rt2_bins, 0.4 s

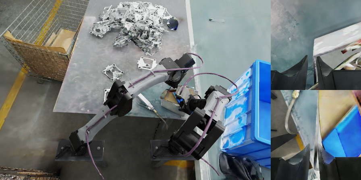R 181 -267 94, 35 61 -71, 90 -43 8, 13. L 321 -240 95, 38 -32 -87, -65 -76 0, 15. Camera -150 -18 876, 49 -2 -87, -1 -100 2

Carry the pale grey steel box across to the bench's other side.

0 123 121 147 129 128 129 217 123 132 144 128 128 128 217
